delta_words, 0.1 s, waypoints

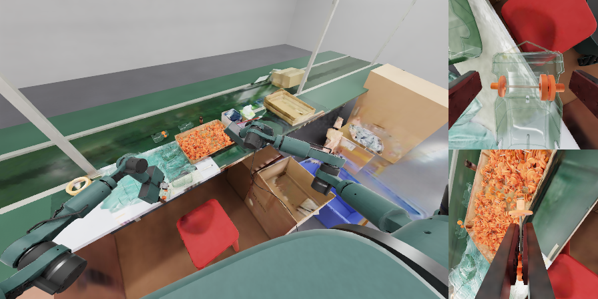R 60 591 632, -30 79 54, 78 53 -34, 2. L -277 724 370, 28 96 7, 5 6 -100, 76. Base. Head -21 47. Camera 769, 2 73 69, 100 -3 0

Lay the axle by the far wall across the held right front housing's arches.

R right 0 cw 1 close 2 L left 1 up 19 away 1 ccw 1 close 1 E501499
